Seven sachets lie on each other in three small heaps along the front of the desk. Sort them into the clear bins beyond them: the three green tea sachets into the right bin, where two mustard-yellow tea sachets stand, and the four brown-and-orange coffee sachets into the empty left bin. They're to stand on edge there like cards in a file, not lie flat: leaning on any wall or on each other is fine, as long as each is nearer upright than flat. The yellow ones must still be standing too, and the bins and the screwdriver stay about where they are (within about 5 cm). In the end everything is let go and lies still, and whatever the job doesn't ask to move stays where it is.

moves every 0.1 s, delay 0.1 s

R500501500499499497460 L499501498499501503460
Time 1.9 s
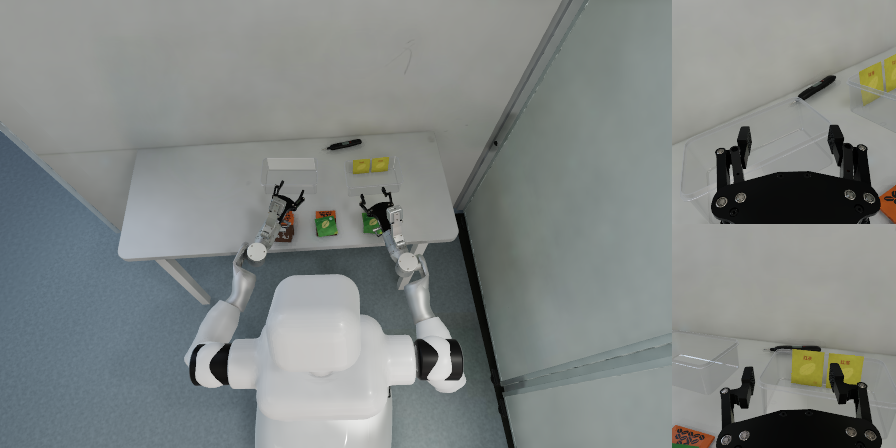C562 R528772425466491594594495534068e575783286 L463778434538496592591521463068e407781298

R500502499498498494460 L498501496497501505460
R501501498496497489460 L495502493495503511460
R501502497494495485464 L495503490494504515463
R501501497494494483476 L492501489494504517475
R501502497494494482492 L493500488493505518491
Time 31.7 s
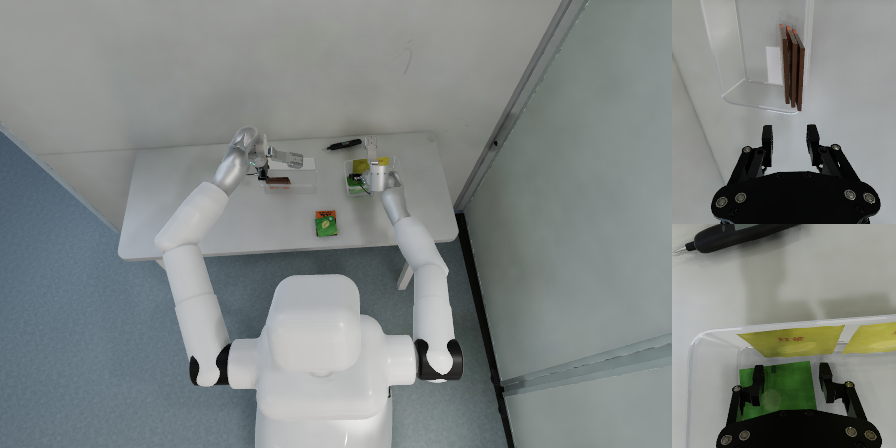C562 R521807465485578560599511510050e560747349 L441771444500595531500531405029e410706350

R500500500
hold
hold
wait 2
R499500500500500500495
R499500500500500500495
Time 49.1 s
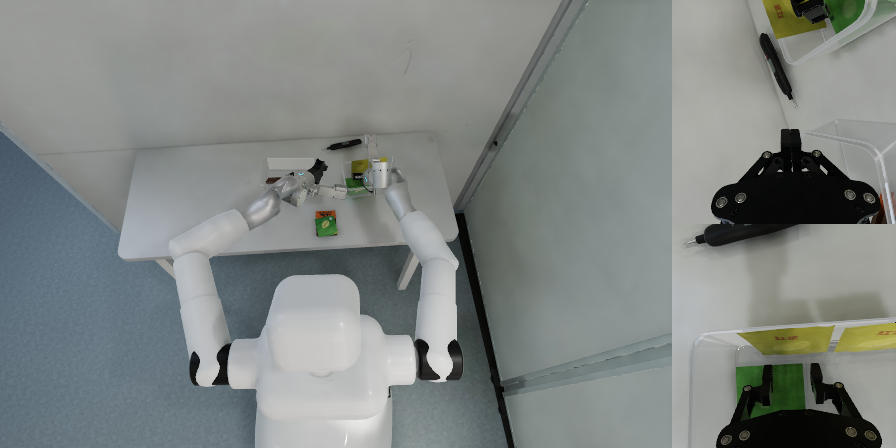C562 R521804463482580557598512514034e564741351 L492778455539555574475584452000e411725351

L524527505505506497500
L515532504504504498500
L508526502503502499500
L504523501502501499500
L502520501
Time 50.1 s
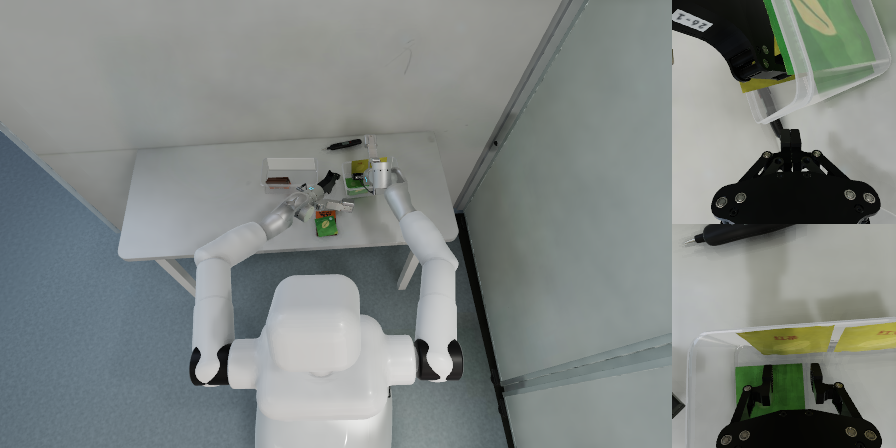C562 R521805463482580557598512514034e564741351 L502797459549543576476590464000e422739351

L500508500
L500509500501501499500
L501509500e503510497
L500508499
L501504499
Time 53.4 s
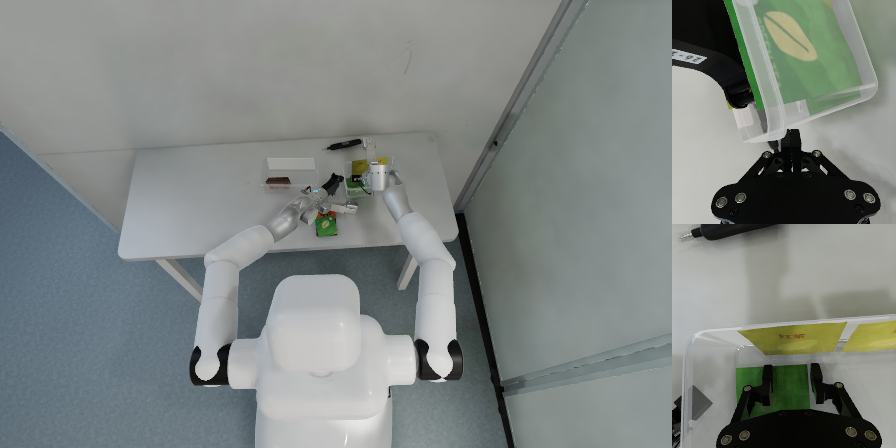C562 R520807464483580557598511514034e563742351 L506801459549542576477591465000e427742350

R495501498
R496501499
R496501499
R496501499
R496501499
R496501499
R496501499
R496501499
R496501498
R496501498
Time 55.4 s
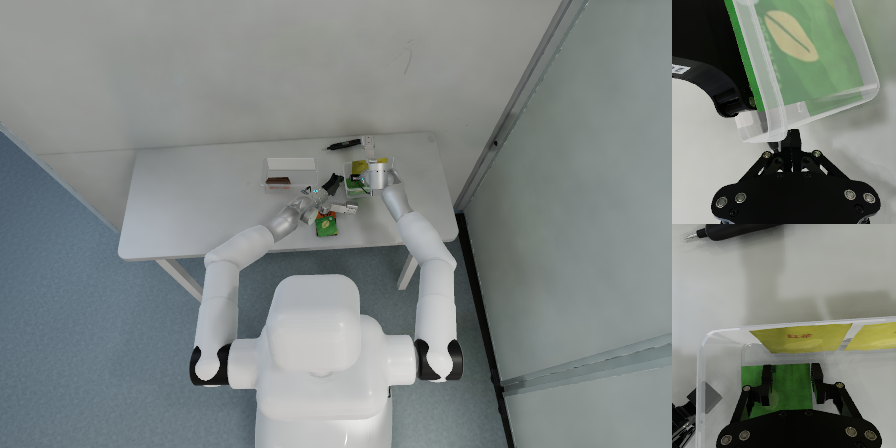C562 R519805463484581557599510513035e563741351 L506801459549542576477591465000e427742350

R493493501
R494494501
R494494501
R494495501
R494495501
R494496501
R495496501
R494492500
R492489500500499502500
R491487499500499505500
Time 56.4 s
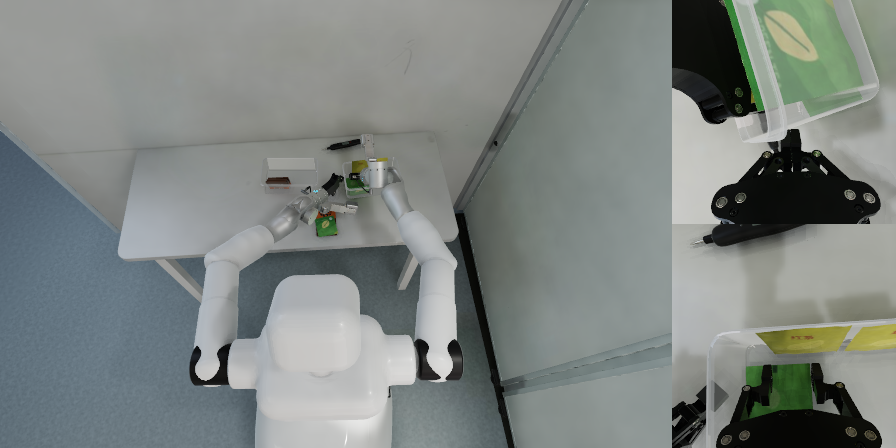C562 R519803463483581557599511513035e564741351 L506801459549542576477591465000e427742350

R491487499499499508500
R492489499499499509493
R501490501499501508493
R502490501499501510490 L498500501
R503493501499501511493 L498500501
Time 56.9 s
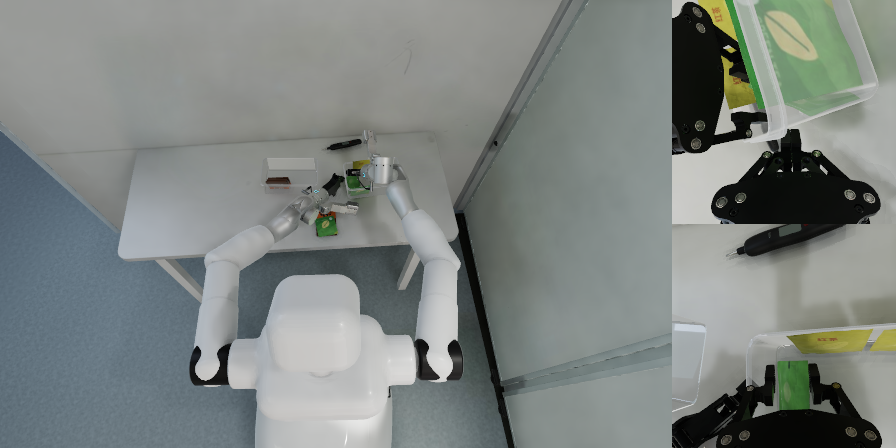C562 R514797462470578555595526515028e566740351 L506801459550542576477591465000e427742350

R502495501499501510495 L498500501
R501496501499501510500 L498500501
R502499501499501508500 L498500501
R504503501499502505500 L498500501
R502505500499501503500 L498500501
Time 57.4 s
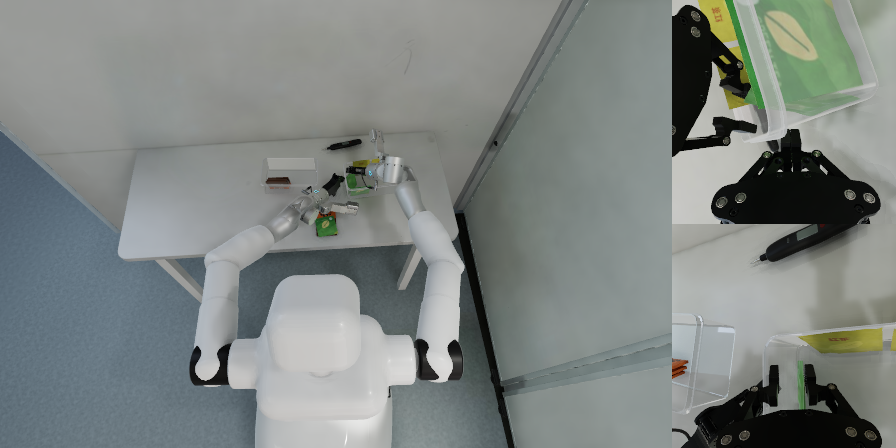C562 R512794462456573553589543514022e569741350 L506801459550542576477591465000e427742350

R502506500499501502500
R503505501
R502503501
R503501501
R504501501
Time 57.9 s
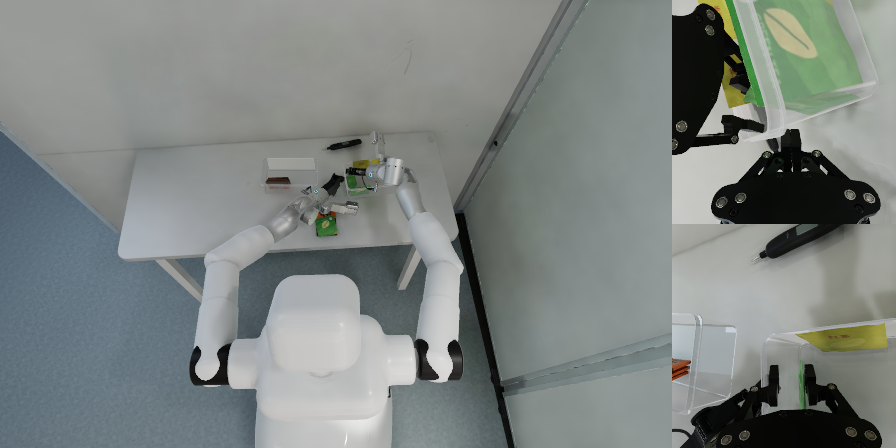C562 R512796461454572552588546513022e568742350 L506801459550542576477591465000e427742350

R504501501
R503500501
R503500501
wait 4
R501501500501500498478
R501502501501500495478
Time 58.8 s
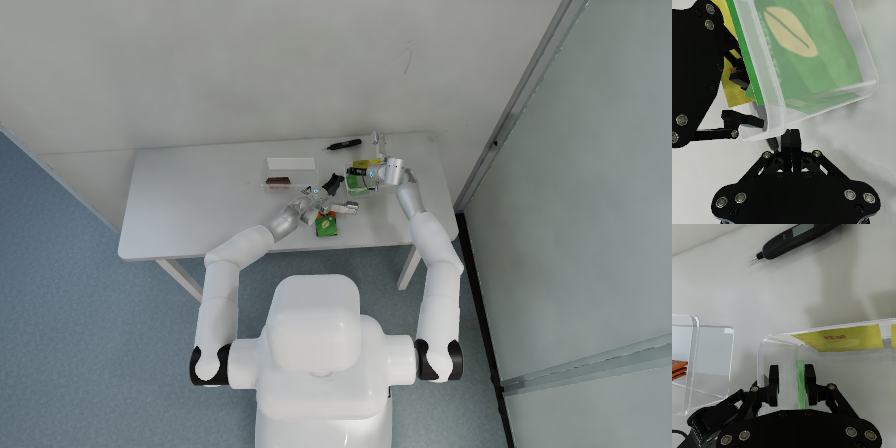C562 R513796462455572553588546512017e568742350 L506801459550542576477591465000e427742350

R500502500500499495489
R499502499500499495500
R500502499
R500502499
R500502499
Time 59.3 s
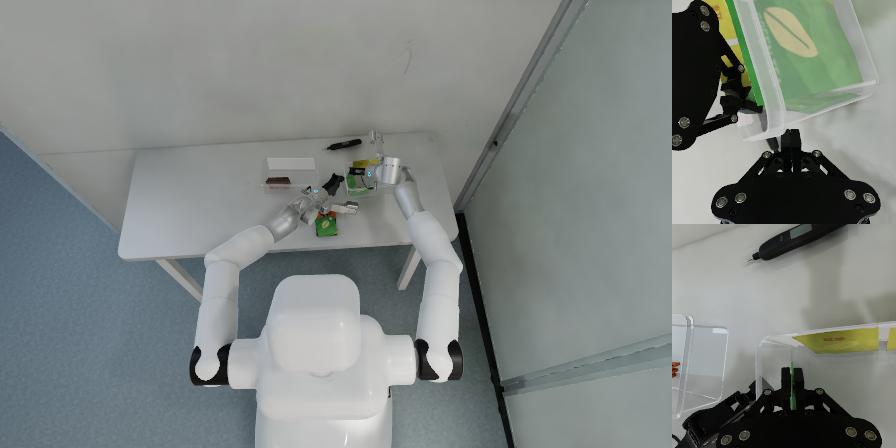C562 R513796462459574553590541513002e568741350 L506801459550542576477591465000e427742350

R500502499
R500502499
R501502499
R501502499
R500502500
R500502500
R501502499
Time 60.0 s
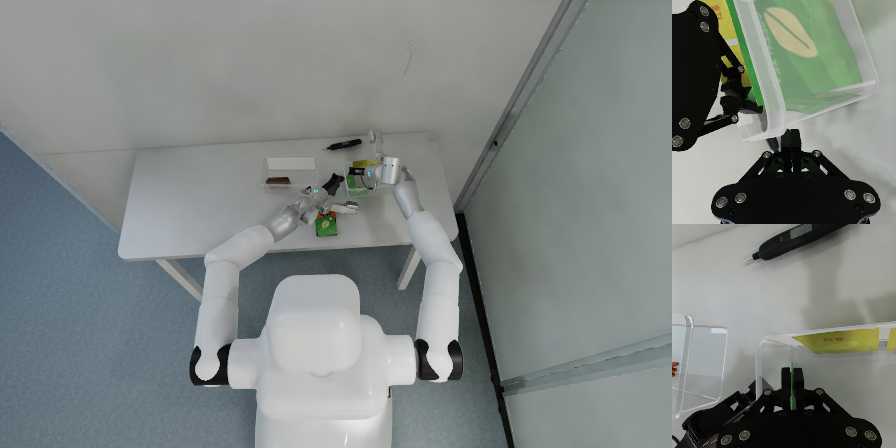C562 R513796462459574553591540513002e568741350 L506801459550542576477591465000e427742350

R501502499
R501502499
R501501499 L498497498
R500499500 L495495497
R500498500 L491484494499499501500
R500496501 L488474491498499501500
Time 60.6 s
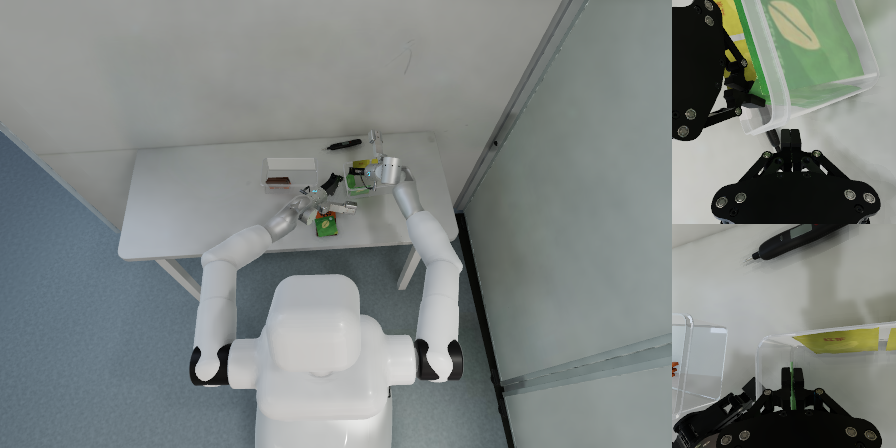C562 R513796462460574553591540513002e567741350 L504799458549543576476590464000e424741350

R500495501501501499499 L490465491498499501500
R500495501 L491464492497498502500
R498495501 L494464493498498501500
R498495502501500498499 L488467492497497502500
R498494502501500495499 L481472489495495503500
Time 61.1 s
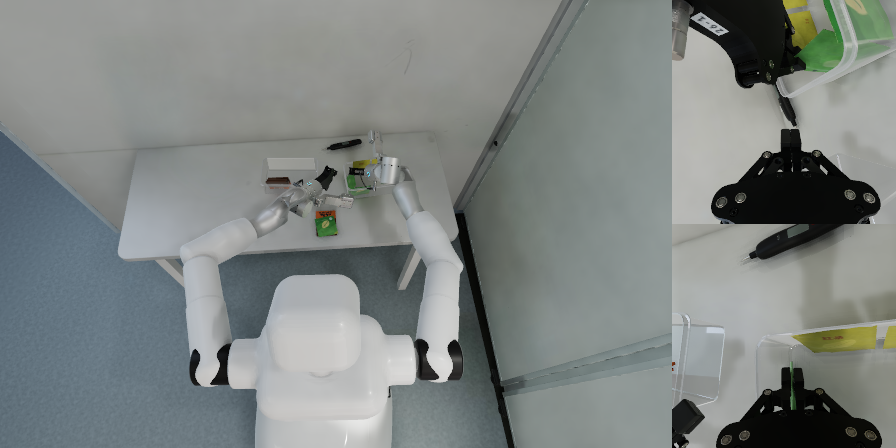C562 R513796462462575554592537513002e568741350 L498783454544548576475587458000e413731350

R498494502501499495499 L483475491496496502500
R497494502502499493499 L480483490496496501500
R497493503503500490499 L471489489494493502500
R495492502503500489499 L467491488493493503500
R496493501502500490499 L469490489494493503500
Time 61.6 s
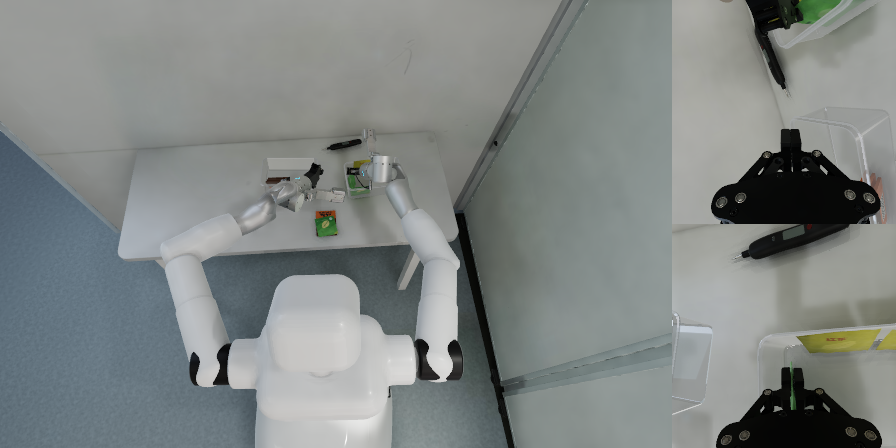C562 R513795462474579555596523513002e565740351 L486775449533558574477581447000e404723348

R495493501502499490499 L468491489494492503500e483493491
R494493502503499489499 L468492488494493502500e483493491
R495493502502500494499 L481495493497496501500
R494494502502499495499 L479496493496496502531
R497495502502500491499 L473498487493494502531
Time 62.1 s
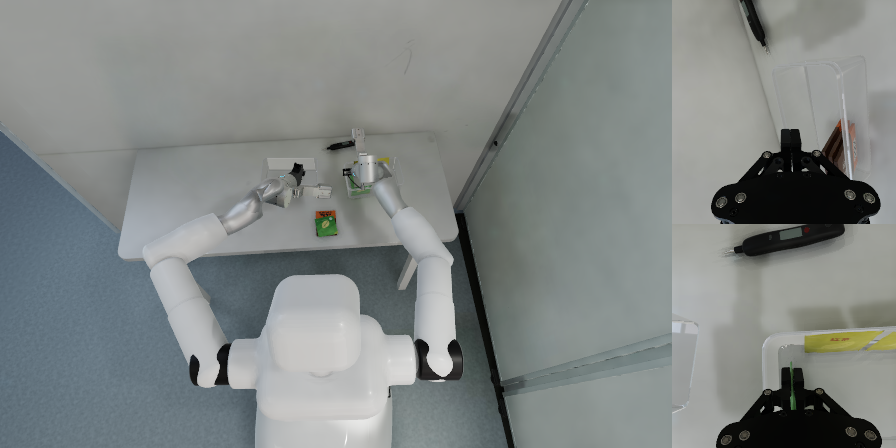C562 R513795462487581557599506514002e561739353 L471772444522567571481575436003e397719344

R493495501502500490499 L465495488494493502524
R494494502502499495499e494491504 L480497493497496501507
R497495502501499497499e498491503 L480500492496496501500
R501496503502500495499 L474502487494495501500
R497497502502500496499 L466501488494494502500
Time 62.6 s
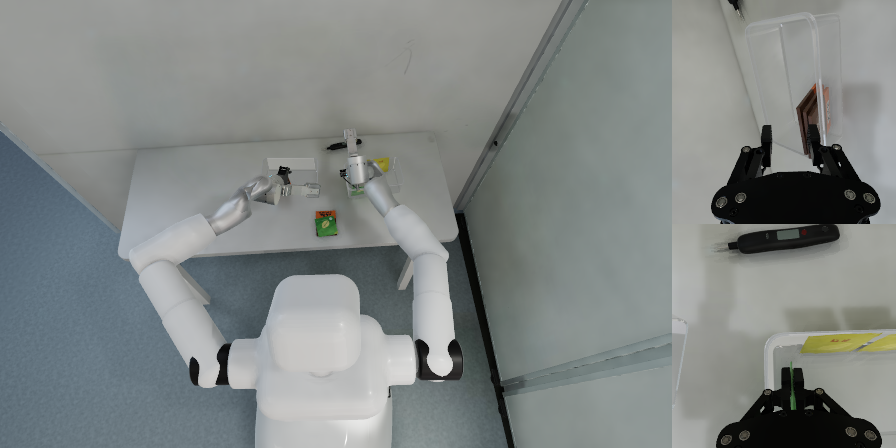C562 R512795462498581558599492514002e557736354 L458771439514574566486567427031e391715341

R495497502 L480501492496497501500
R498497502 L483500493497497501500
R498497502 L481502491496497501500
R498497501 L480502492496496501500
R498497501 L484502493496497500500
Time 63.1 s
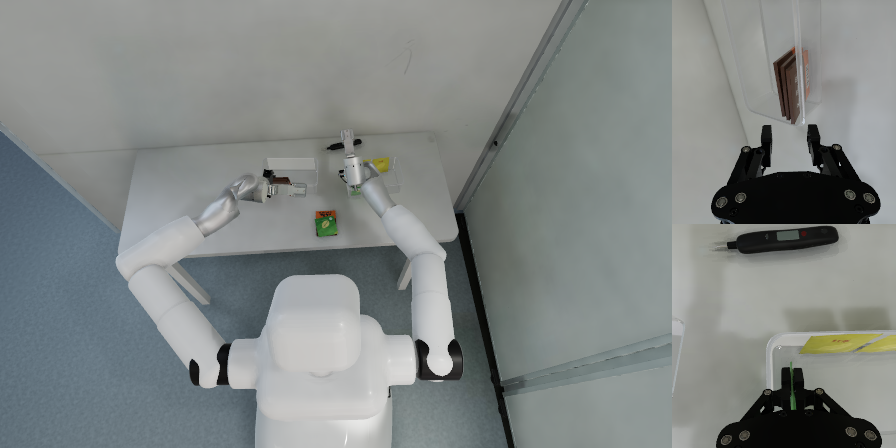C562 R512795462500581559598489514002e556736354 L446771434507579561491561422031e386713337

R498497501e500494502 L488501494497498500500
R499498501e501493502 L491501496
R502498502 L494501496499499501500
L494502496498499501500
L494501497
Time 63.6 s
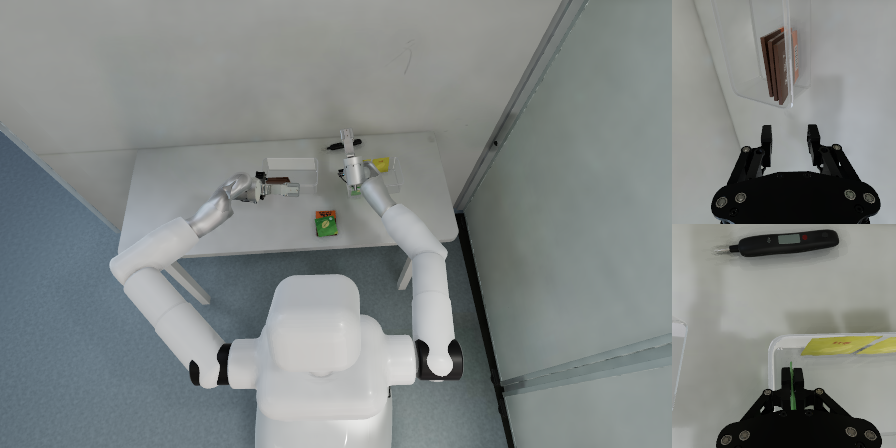C562 R511794462500580560598490514002e556735354 L440771432505581558493558419031e384712334

L493501497498499500500
L493501497
L495501498
L498501499
L500502499
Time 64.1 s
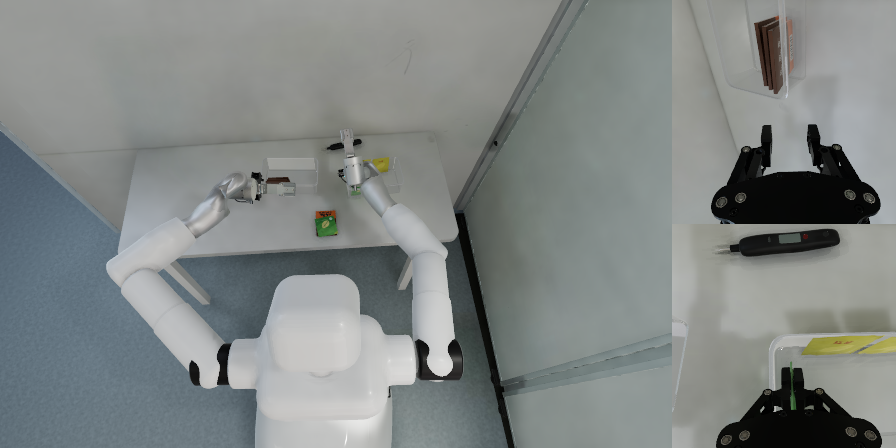C562 R511794462500580559598490514002e556735354 L437771431504583556495556418031e383711333

L501501499
L501501499
L501501499
L501502499
L501501499
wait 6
R500501500
R500501500500500499514
R500501500500500499508
R499500500500500500505
hold
hold
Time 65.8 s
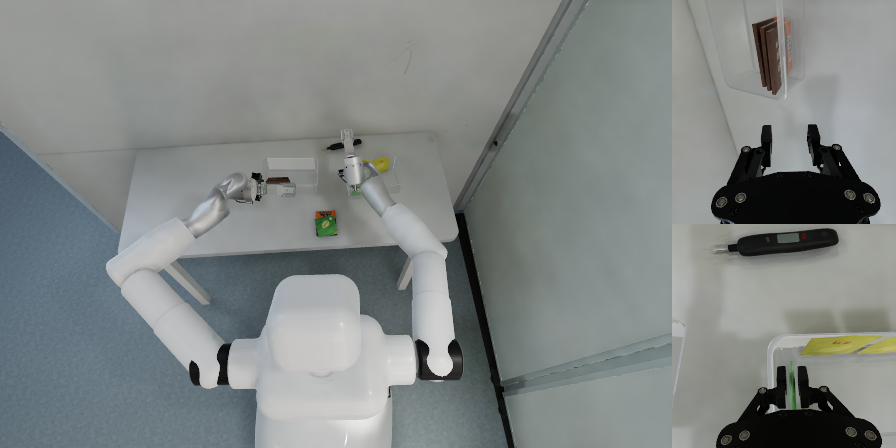C562 R511795462500580559598489514010e556734355 L437772431504583556494556418031e383711333

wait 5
R499498500
R499496500
R499492500
R499488499
R499484499
R500482499
R501481495499495498500
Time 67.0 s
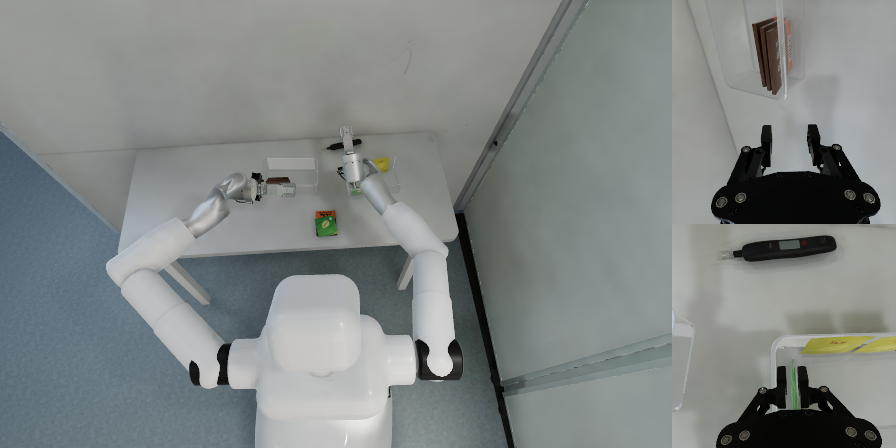C562 R510790461500581559598490514010e557733355 L437772431504583556494556418031e383711333

R504481491498492496500e517484502
R507483490498489495500e521481501
R509485490498486493500
R508491492498489495500
R505494495499493496500
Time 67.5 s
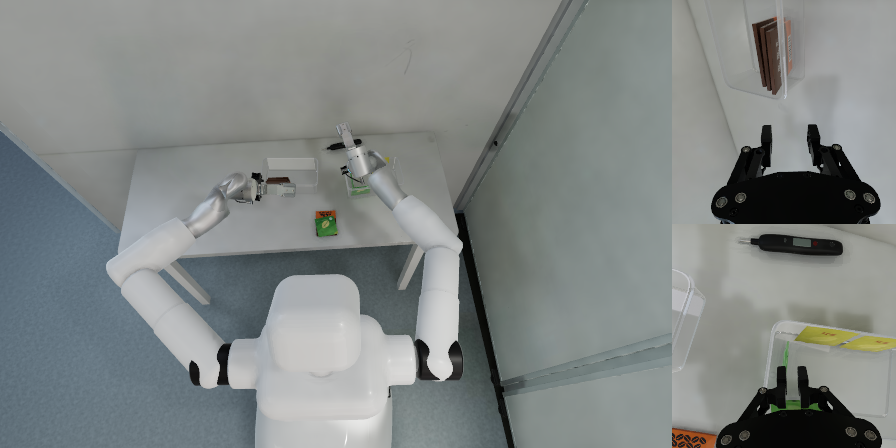C562 R512782457496583555593484532010e564726355 L437772431504583556494556418031e383711333

R504497497500497498500
R502499499e504492500
Re502493501
R503499501
hold
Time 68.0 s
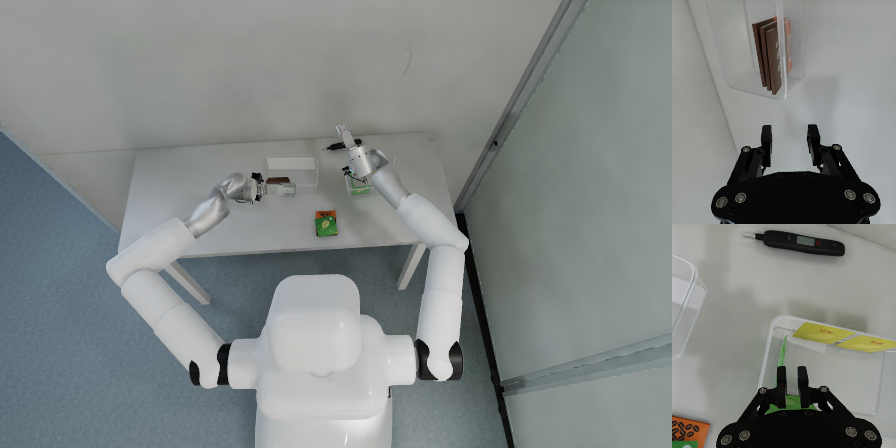C562 R513781456495584555591482536010e566723355 L437772431504583556494556418031e383711333

hold
hold
hold
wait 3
R498500499500497498491 L498500499
R497500497500494497491 L495499497
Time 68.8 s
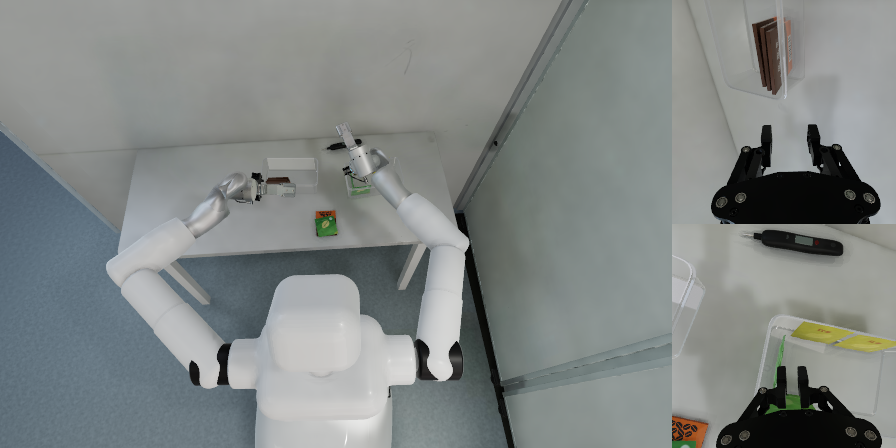C562 R513781455495584555591481537007e567722355 L437772431504583556494556418031e383711333

R494501494501490494500 L489498494
R492502492502486492500 L484496492
R490502489501483491500e503477500 L482495492
R492502489501483490500e502473501 L482495492
R495500492503483489500 L487496494
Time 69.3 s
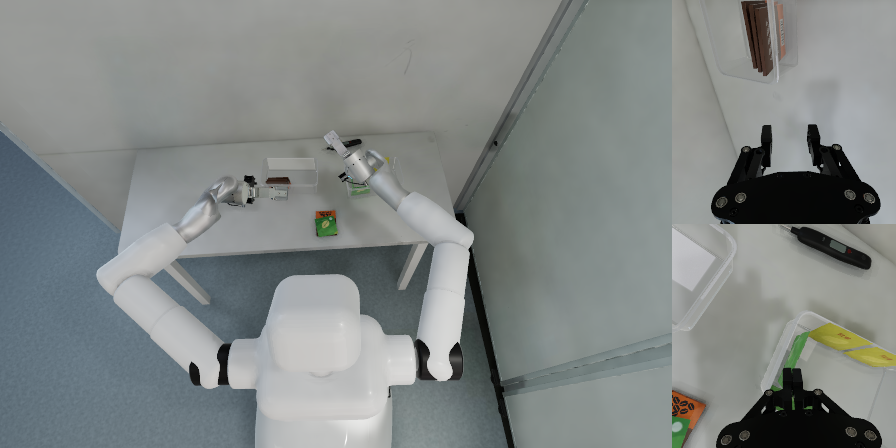C562 R509782451492583555575469559000e568716355 L430770427504583556494556417031e379711328

R493502491502483490500 L491497496
R492502490502483490500 L496498498
R491501490502483490500 L498499500
R489502489501483490500
R490501489502483490500
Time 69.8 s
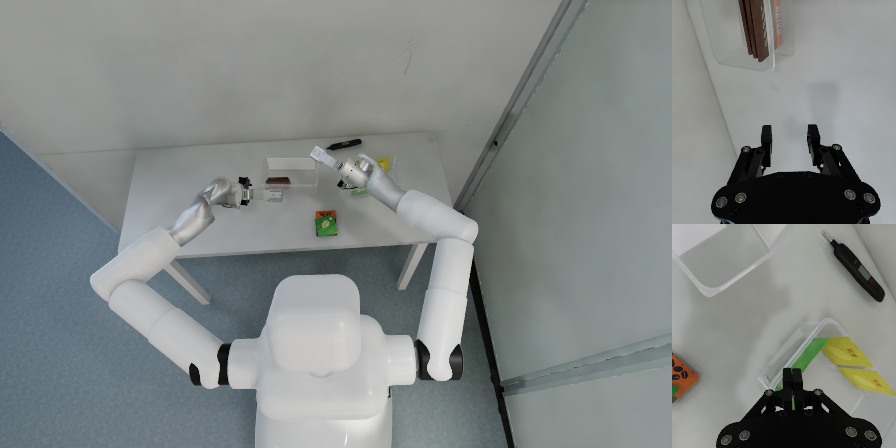C562 R505783446489583554550457575000e567707355 L428770425504583556494556417031e377711326

R490501489502483491500
R490502489501483491500
R489505490502483490500e489485499
R488507489502483490500
R487513487502483490500
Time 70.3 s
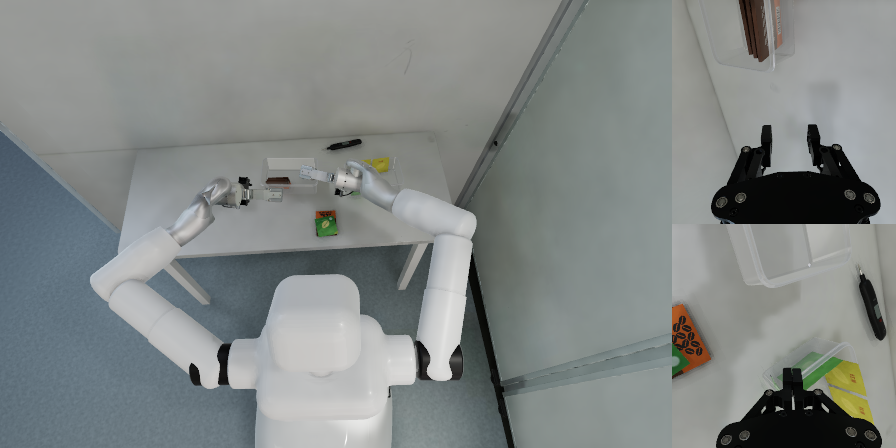C562 R500784441486584553516449584000e564700355 L428770426504583556494556417031e377711326

R486517486502483490500
R484522484501483490500
R484521486501484491500
R491513492500491495500
R495514495500495497500e498512503
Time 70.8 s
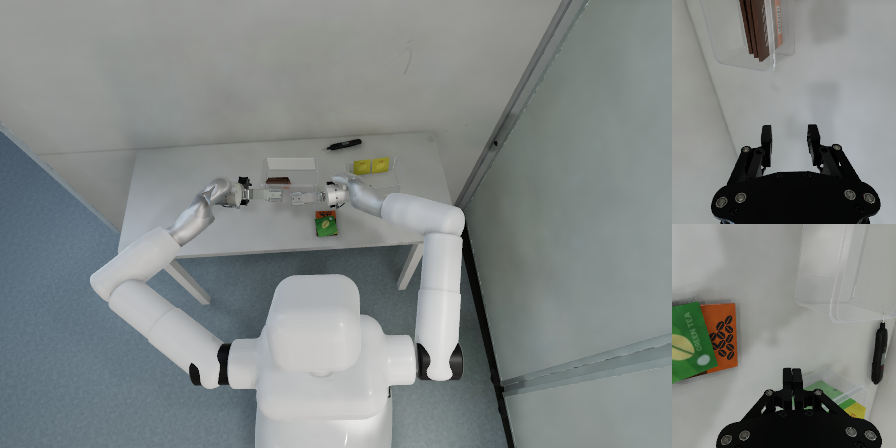C562 R492793434485584551484446583000e558699356 L428770426504583556494556417031e377711326

R496517498501496497500e499516503
R495520495499497499500
R496515498500497499500
R497511499
R498509499
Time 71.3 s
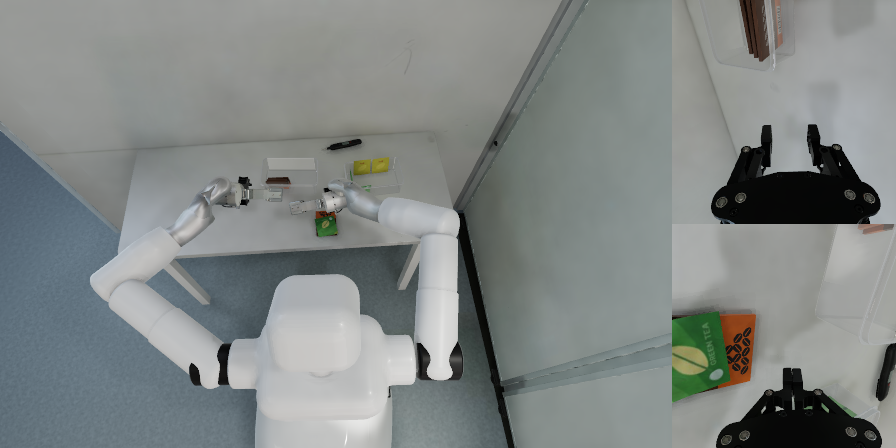C562 R491800433484585551476447581000e556704357 L428770426504583556494556417031e377711326

R499508500500499499500
R499509501
R499509500e502513501
R499509500e503514501
R499507499
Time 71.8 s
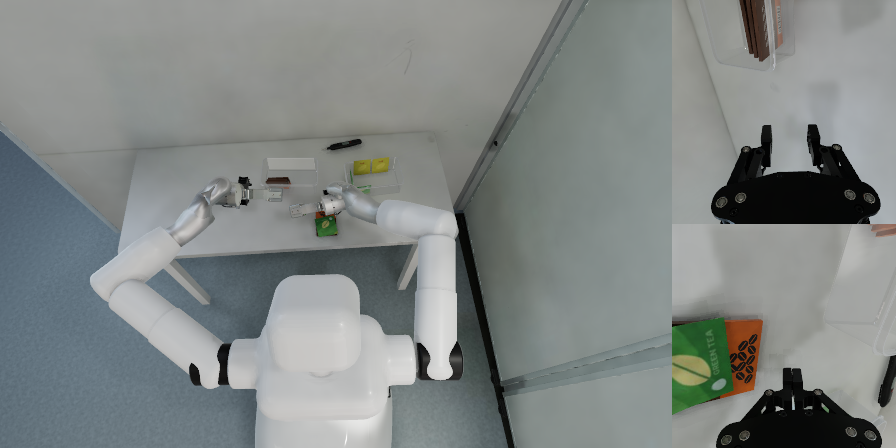C562 R490803434485584551474447580000e556707357 L428770426504583556494556417031e377711326

R499503500
hold
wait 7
R500503500
R500505499
R499510498
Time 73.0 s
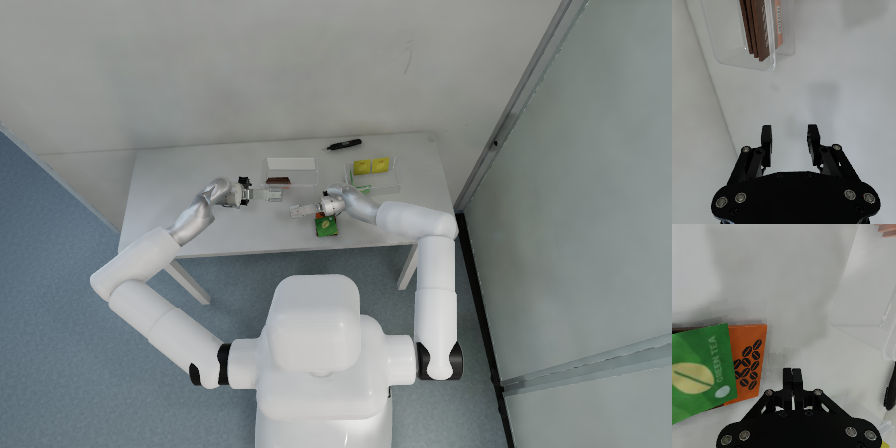C562 R490805434485585551475447581000e556709357 L428770426504583556494556417031e377711326

R498514498
R499513498
R500509499
R500504496e506507500
R500501493e509505499
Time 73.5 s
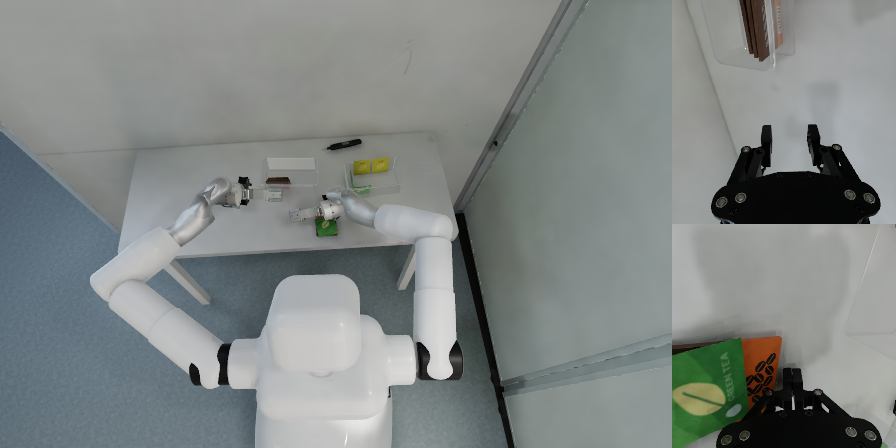C562 R490810433485584552474446580000e556712357 L428770426504583556494556417031e377711326

R500501484
R501501479
R501500474
R501500472
R501501473
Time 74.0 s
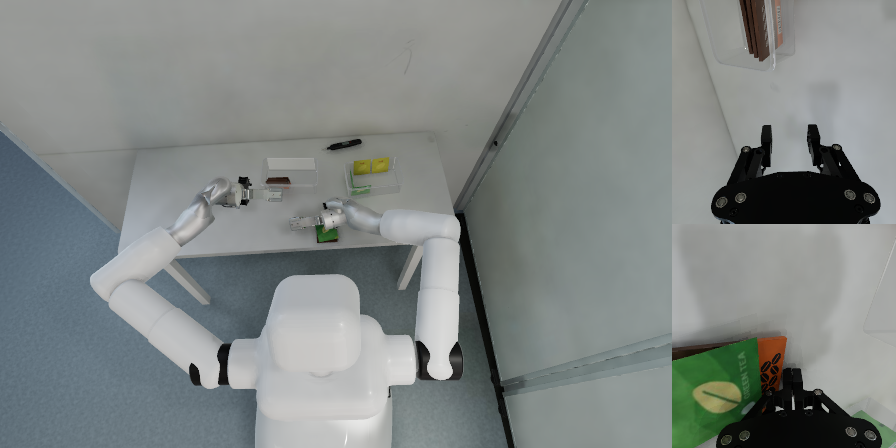C562 R490810424485584552475446581000e561713357 L428770426504583556494556417031e377711326

R501501475
R501500481
R500500486
R500497493
R500493496
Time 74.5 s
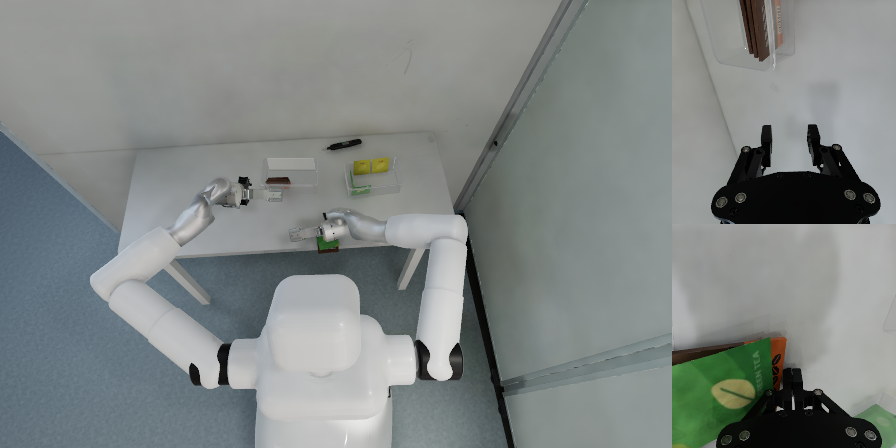C562 R490810415485585551475447581000e565712356 L428770426504583556494556417031e377711326

R496490495
R491490493
R488497491
R489503491
R494507492
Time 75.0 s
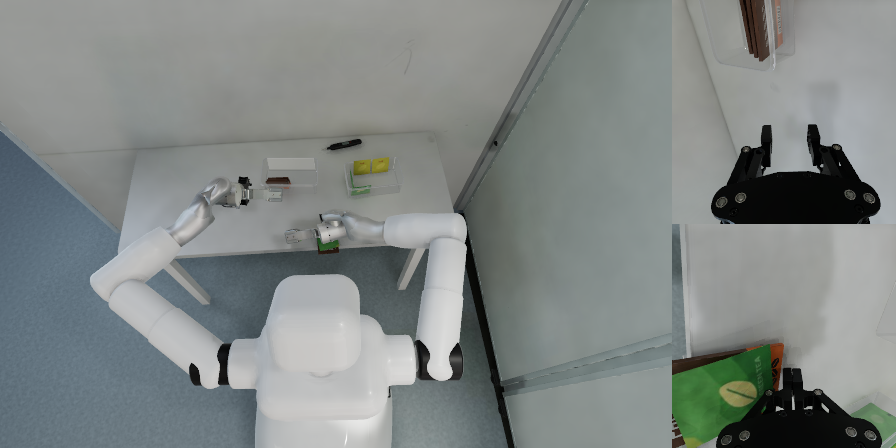C562 R487807412485584551475446581000e564711356 L428770426504583556494556417031e377711326

R498507495
R501504495
R502504492
R504503485
R505504480
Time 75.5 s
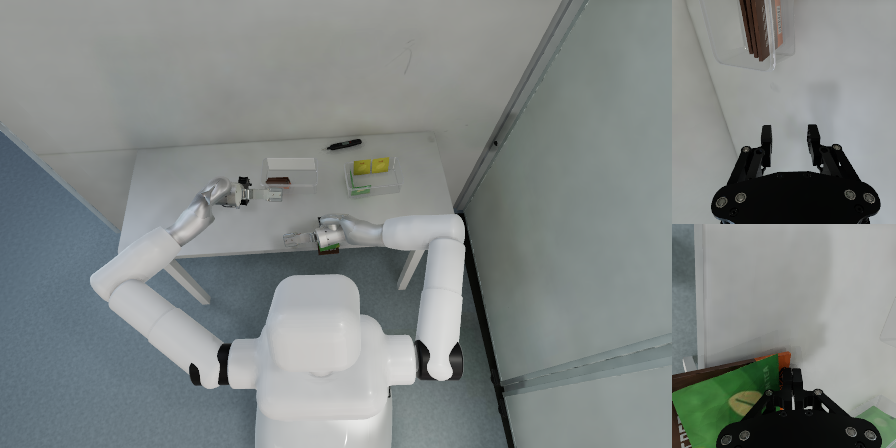C562 R486808410485584552475446580000e564713356 L428770426504583556494556417031e377711326

R505504477
R506504477
R505504481
R503504486
R502499491500499501500e503493499
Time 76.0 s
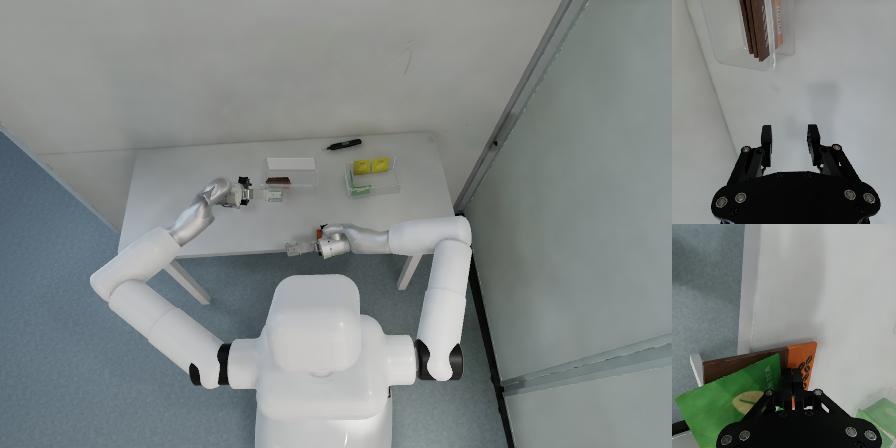C562 R489808402485584552475445580000e569714355 L428770426504583556494556417031e377711326

R501495494503499502500e504492499
R503486495508498502528
R504481493512497504528
R504482485514495505522
R505487478513494505505
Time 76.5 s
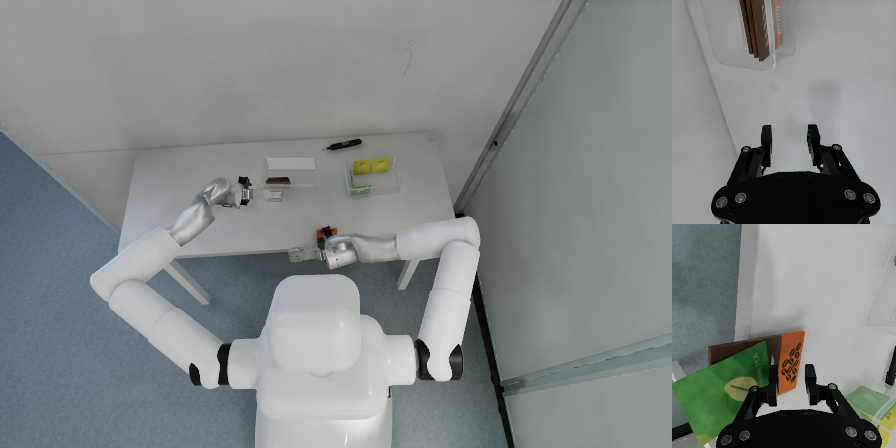C562 R489802400478574563475433570025e574714353 L428770426504583556494556417031e377711326

R506492474513495505500
R508496472513496506500e519517490
R508504467512497506500e516524489
R509507470511498504500
R507510475507499503500
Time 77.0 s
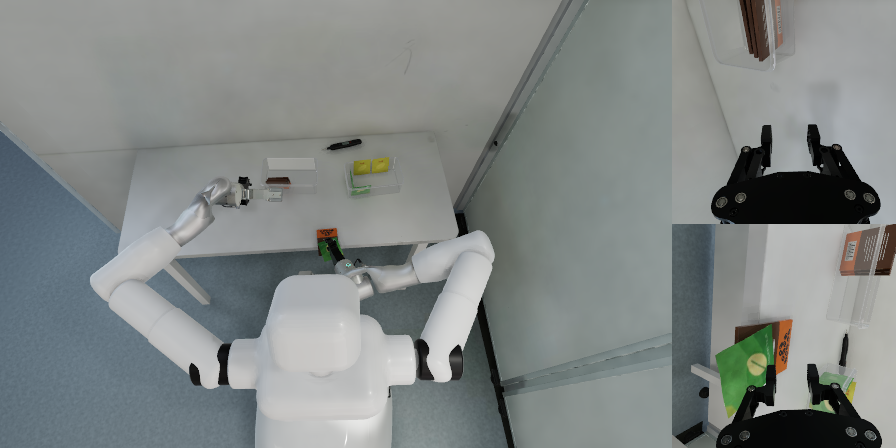C562 R492797388467552579479414547028e584723348 L428770426504583556494556417031e377711326

R506508480505500503500
R506506483505500503500
R505507485504500502500e502513495
R504506488503500502500e499508498
R502504490503500501500
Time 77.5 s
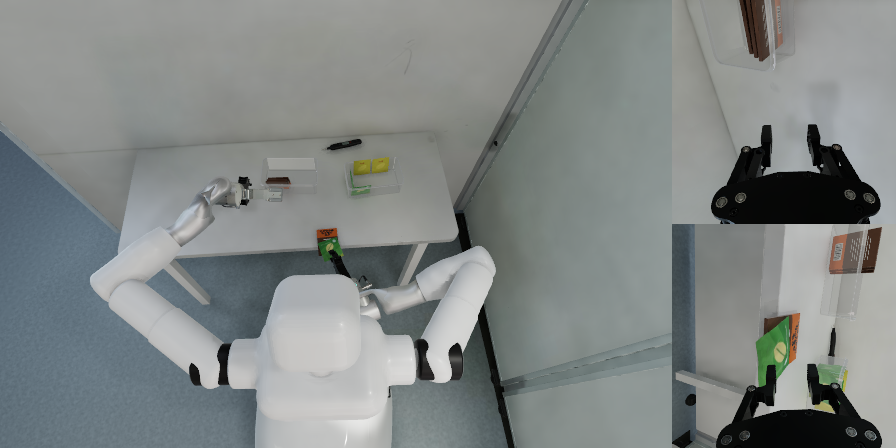C562 R495800380464540584484409537028e588735344 L428770426504583556494556417031e377711326

R503504493502500501500
R503504494502500501500
R504503494503501501500
R504504492502501501500
R503503495
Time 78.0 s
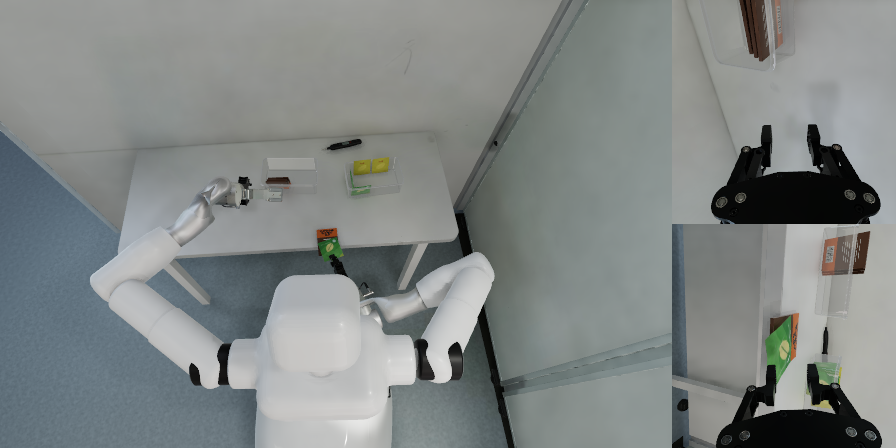C562 R496801376463535586486406532028e588739342 L428770426504583556494556417031e377711326

R502501498
hold
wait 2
R501503500503501501500
R502505500506502502500
R503512500510504504500
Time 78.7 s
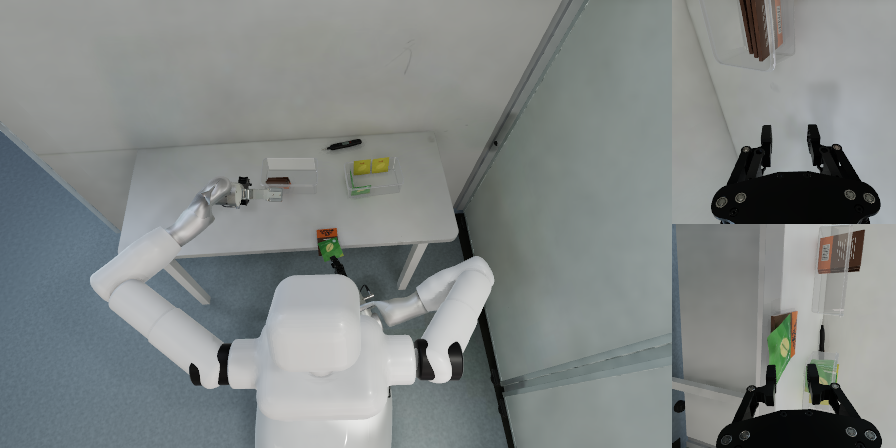C562 R496801376463531588488405528028e589743339 L428770426504583556494556417031e377711326

R502515501514505505500
R502519503513505505500e496543470
R500516507512504504500e495537471
R501514512508504503500
R497507516506502502500
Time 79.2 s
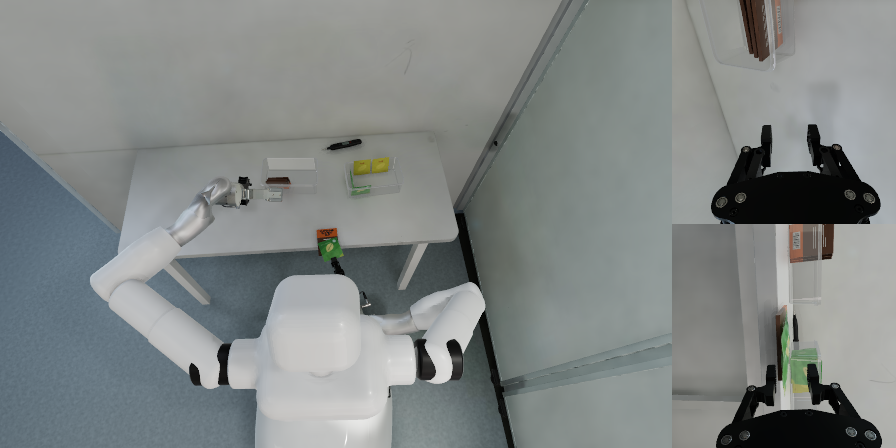C562 R496806378468506595497400506028e587760329 L428770426504583556494556417031e377711326

R496502514505500501500
R497501510503500501500e499508491
R498500505502500501473e503509487
R503502502500501500472
R502501501499501500484
